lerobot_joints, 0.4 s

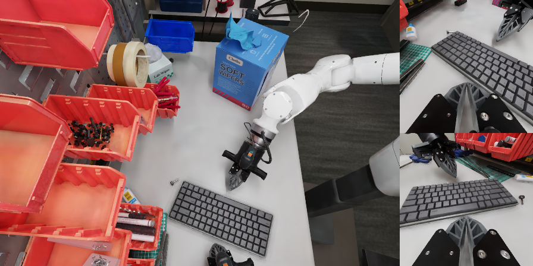R joints -38 -67 37 -85 34 47 28, 541 114 31, 35 73 -59, 90 -44 0, 0. L joints 12 -42 -19 -40 -29 10 -80, 579 295 37, 25 -59 -77, -92 -39 0, 0. Camera 623 288 731, 5 -45 -89, -99 -11 0
{"right_j1.pos": -38.2, "right_j2.pos": -66.9, "right_j3.pos": 37.4, "right_j4.pos": -85.2, "right_j5.pos": 34.1, "right_j6.pos": 46.6, "right_j7.pos": 27.9, "right_grip.pos": 0, "left_j1.pos": 12.3, "left_j2.pos": -42.1, "left_j3.pos": -19.3, "left_j4.pos": -40.3, "left_j5.pos": -28.7, "left_j6.pos": 9.6, "left_j7.pos": -80.0, "left_grip.pos": 0}

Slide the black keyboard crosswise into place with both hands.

{"right_j1.pos": -38.4, "right_j2.pos": -69.6, "right_j3.pos": 35.8, "right_j4.pos": -81.2, "right_j5.pos": 33.0, "right_j6.pos": 43.8, "right_j7.pos": 27.2, "right_grip.pos": 0, "left_j1.pos": 14.7, "left_j2.pos": -43.4, "left_j3.pos": -19.2, "left_j4.pos": -40.6, "left_j5.pos": -29.3, "left_j6.pos": 9.0, "left_j7.pos": -77.2, "left_grip.pos": 0}
